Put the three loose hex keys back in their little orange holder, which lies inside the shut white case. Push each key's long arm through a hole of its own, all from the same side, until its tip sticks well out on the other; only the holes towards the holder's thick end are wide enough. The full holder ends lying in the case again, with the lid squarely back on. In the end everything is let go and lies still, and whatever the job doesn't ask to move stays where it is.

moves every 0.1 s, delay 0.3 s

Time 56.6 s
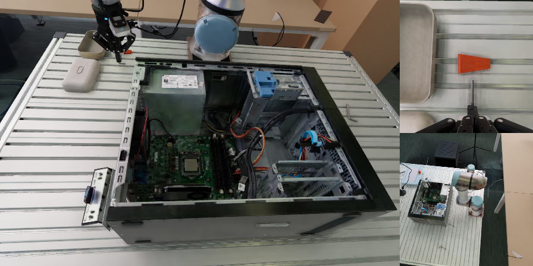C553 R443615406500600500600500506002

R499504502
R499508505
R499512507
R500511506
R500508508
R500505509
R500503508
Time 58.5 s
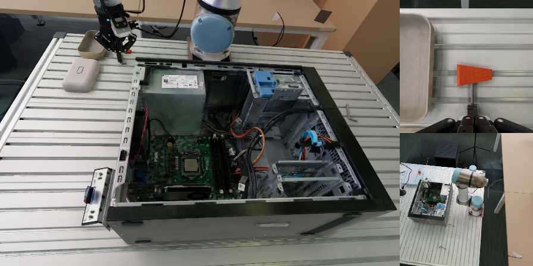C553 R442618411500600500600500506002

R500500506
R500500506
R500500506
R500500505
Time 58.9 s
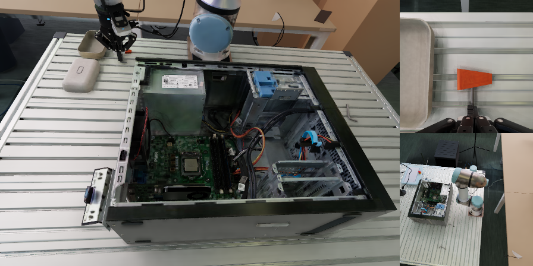C553 R442619412500600500600500506002

R500500505
R500500505
R500500505
R500500504
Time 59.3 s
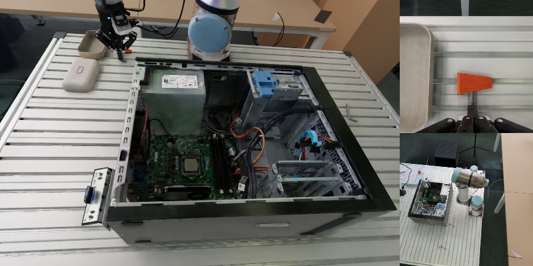C553 R442618413500600500600500506002

R500500504
R500500504
R500501504
R500501504
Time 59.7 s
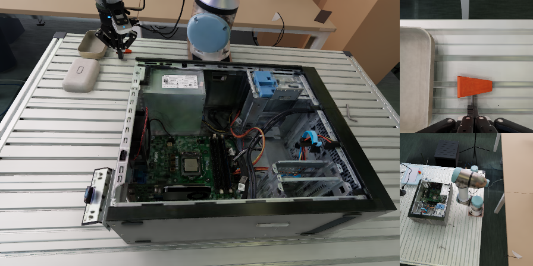C553 R442618415500600500600500506002

R500501503
R500500503
R500500504
R500500504
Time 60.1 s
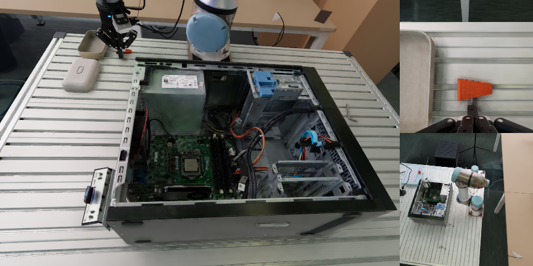C553 R442618416500600500600500506002

R500500503
hold
hold
hold
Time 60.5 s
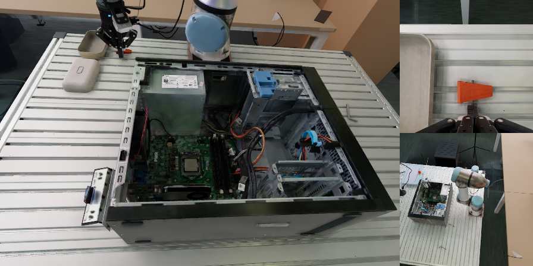C553 R442618417500600500600500506002

hold
hold
R500500500500500500514
R500500500500500500507
R500500500500500500507
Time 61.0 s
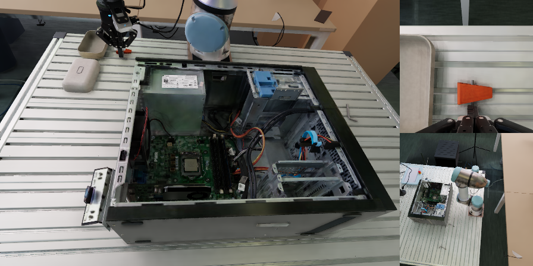C553 R442619417500600500600500506002

R500500500500500500507
hold
hold
hold
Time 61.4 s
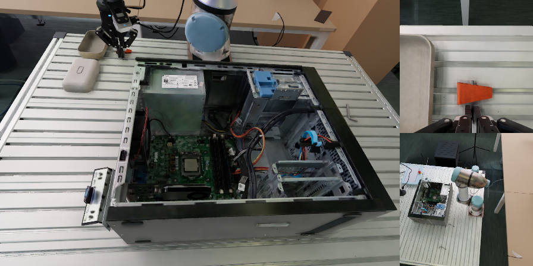C553 R442619417500600500600500506010

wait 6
R500495500
R500489500
R499489494
R497490488
R495493483
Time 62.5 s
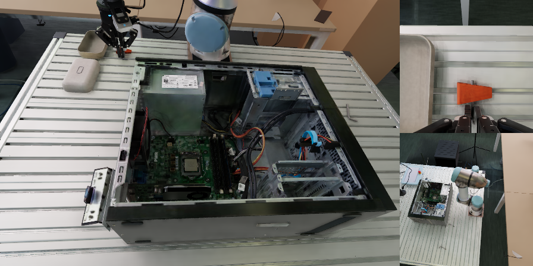C553 R442618417500600500600500506008

R495495479
R495497479
R496499480
R498500481
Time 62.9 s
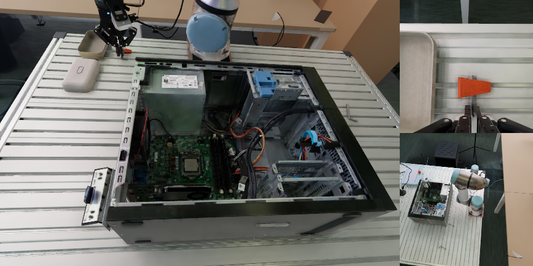C553 R442616415500600500600500506008

R498502486
R499505490
R499508494
R499510497
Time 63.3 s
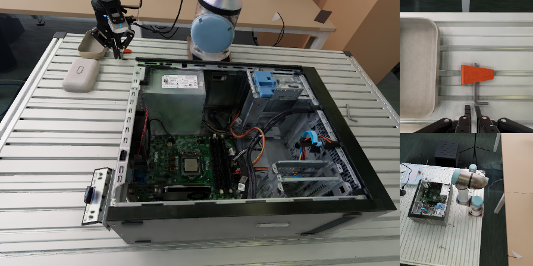C553 R441616410500600500600500506008

R499510500
R500508502
R500505506
R499503510
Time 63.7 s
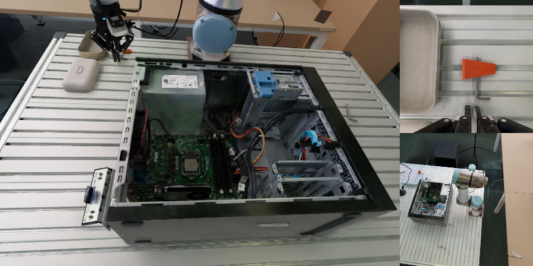C553 R441617408500600500600500506008

R499502515
R499501519
R499501518
R499500515
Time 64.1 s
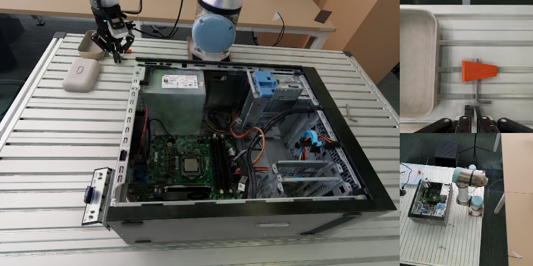C553 R441619409500600500600500506008

R500501511
R500493507
R501485504
R512468493501492500509
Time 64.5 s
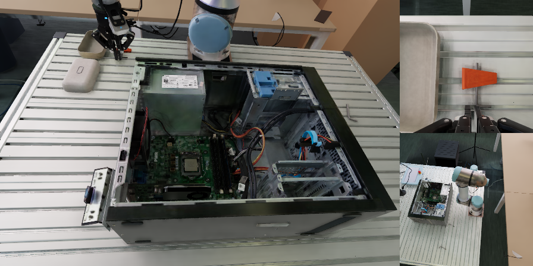C553 R440619413500600500600500506008

R520452483502484501509
R530440474503476502509
R537433468503471502509
R541429465503469502500
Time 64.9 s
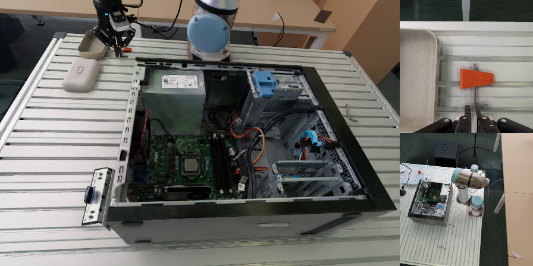C553 R441615414500600500600500507008

R543428464503468502500
R533445472503475502500
R534444472503475502500
R535443471503474502500
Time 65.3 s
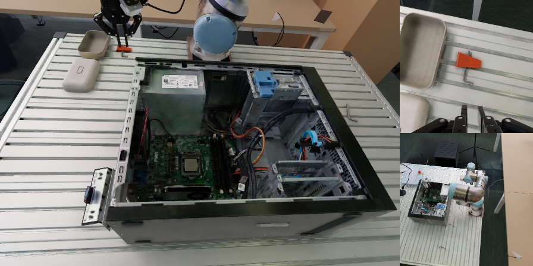C553 R449600407499600503596501529017

R538437468503472502500
R541432466503470502500
R542429464504468502500
R544428464504468502500
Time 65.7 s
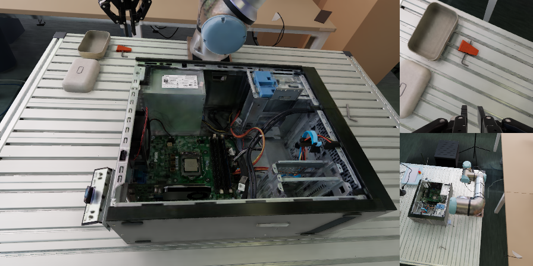C553 R458586400496600504587501549017

R534444472503475502500
R523461481502483501500
R513478490501490501500
R506488495500495501500
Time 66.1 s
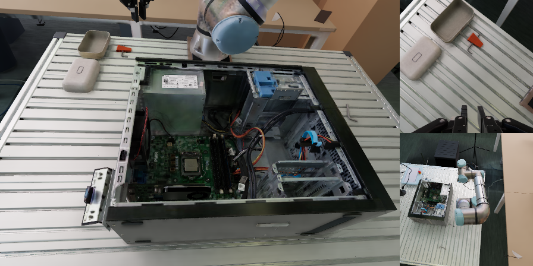C553 R468570392494600506571500570017

R503494498
R501497499
R500498499
hold
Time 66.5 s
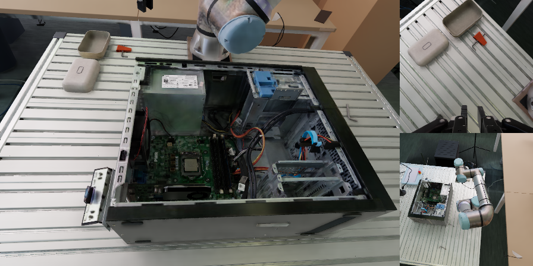C553 R472563388492599507563500577017

hold
hold
hold
hold
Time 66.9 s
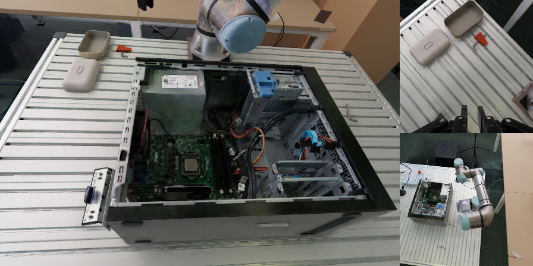C553 R472562388491599506563501578017

R501501499
R504501496501497500500
R509501491501494500500
R515501485501489500500
R521501479502485501500
R529501473502481502500
R536501468502476503500
R544501465502472503500
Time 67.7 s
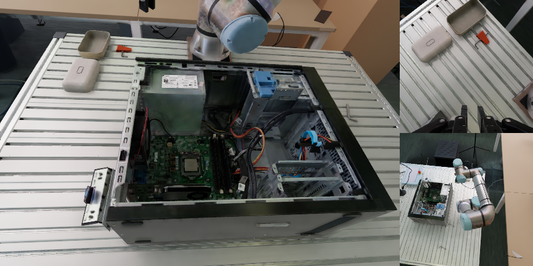C553 R474562386491599506559500581017

R553501463502469503500
R561502463502466504500
R569502464502463504500
R576502467501461505500
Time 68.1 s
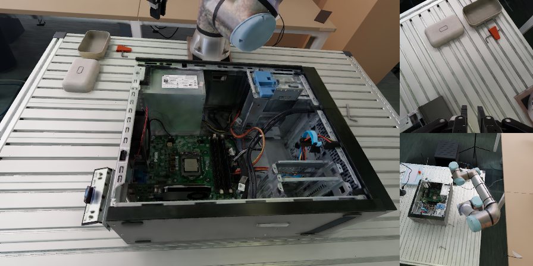C553 R482562378488599506543500590017

R583501471501458505500
R589501477500457505500
R593501483500456505500
R597501490499455506500
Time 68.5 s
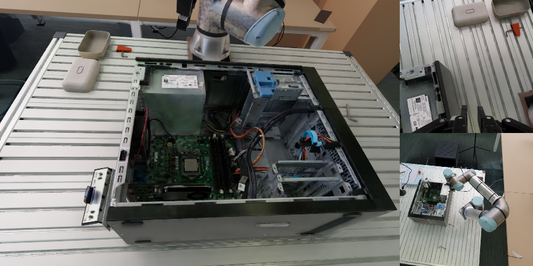C553 R498562369483599502514500599017

R598501498499455506500
R599501507498455506500
R598501515498456505500
R595501523498456505500
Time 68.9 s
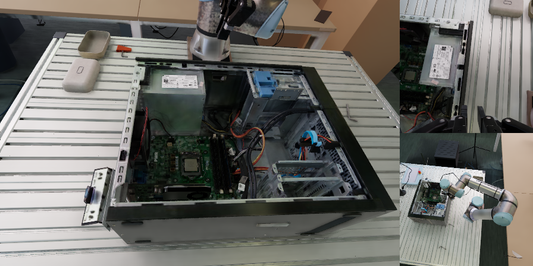C553 R519562364479598495478500598017

R591501529497458504500
R586500535497459504500
R579500539497461504500
R572500542497464503500
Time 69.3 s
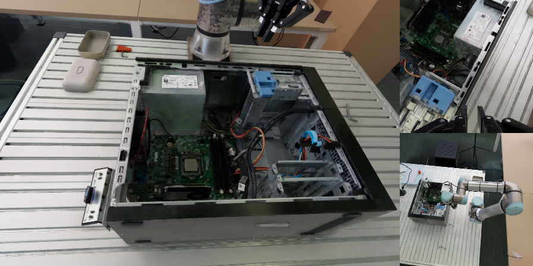C553 R543562367478596485444500583017

R564500543497467503500
R555501542497470502500
R547501540497474502500
R538501536498478502500
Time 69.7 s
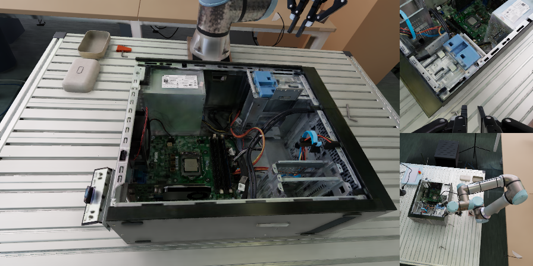C553 R563562375482595476420500560017

R529501530498483501500
R520501522499488501500
R512501514499492501500
R506501508499496501500
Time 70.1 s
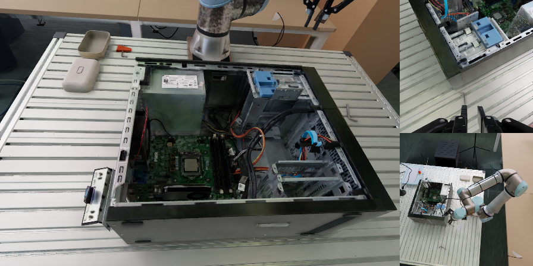C553 R575562385487594470409500541017

R503501504
R501501502
hold
hold
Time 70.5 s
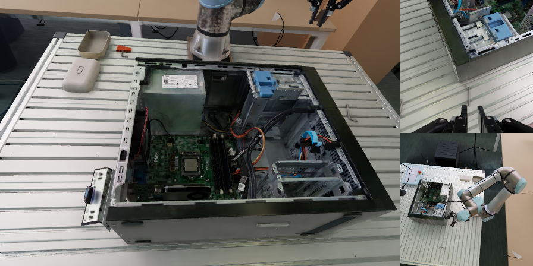C553 R579562389489594468406500533017

hold
hold
hold
hold
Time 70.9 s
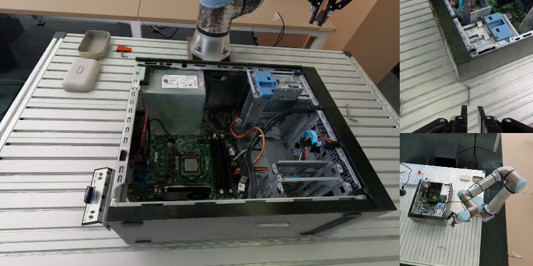C553 R579562389488594468406500533017

R501505499
R505520495
R509541491
R511564489
R510584490
R505596494
R499600501
R493594507500501499500
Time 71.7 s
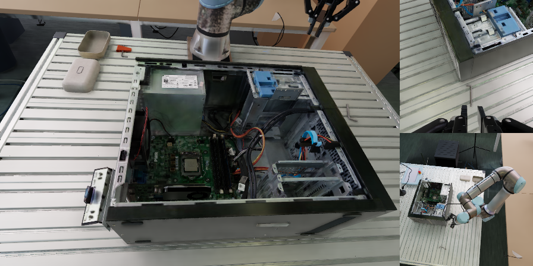C553 R581571387488594468406499533017

R489581511
R489561512
R491539509
R494522506
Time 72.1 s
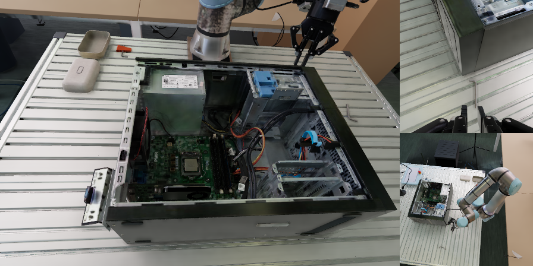C553 R581594386488594468406500533017

R497511503
R499505502
R500502501
hold
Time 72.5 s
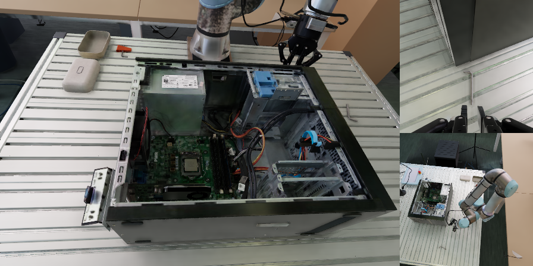C553 R579605389489594468406500534017

hold
hold
hold
R499503495
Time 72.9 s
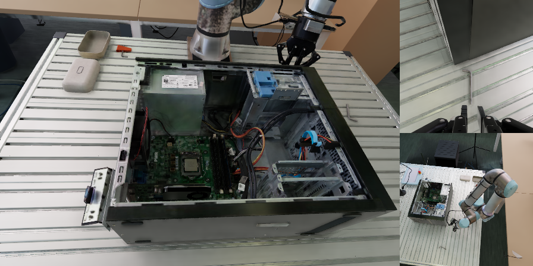C553 R579607389489594468406500534017

R497507491
R495510486
R494513484
R493513484
R494513485
R494512486
R495511487
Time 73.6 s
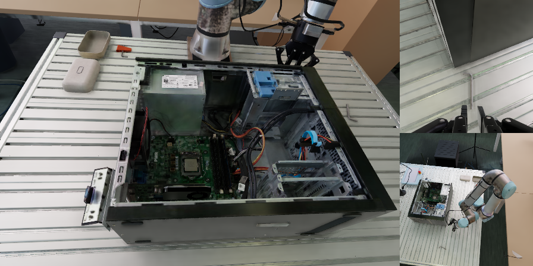C553 R578608386489594468406500534017

R495510488
R495509489
R495509490
R496508491
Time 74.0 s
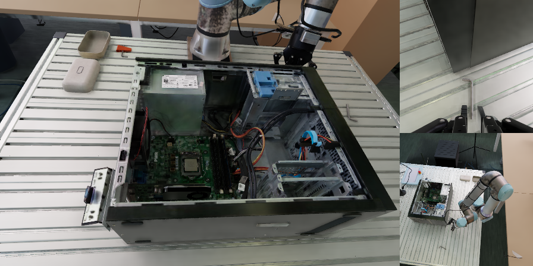C553 R577611383489594468406500534017

R496507492
R497506492
R497506493
R497505494
